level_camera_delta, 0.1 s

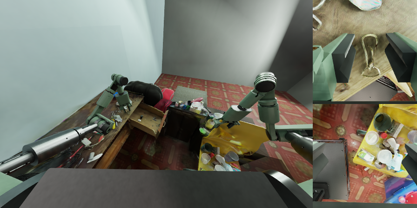R 446 524 327, -1 100 3, 100 1 -1, 75. L -276 610 561, 1 100 1, 85 -1 53, 32. Base. Camera 629, 0 68 73, 100 0 0

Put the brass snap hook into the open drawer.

R500500500 L499503499500500500499 B500500500
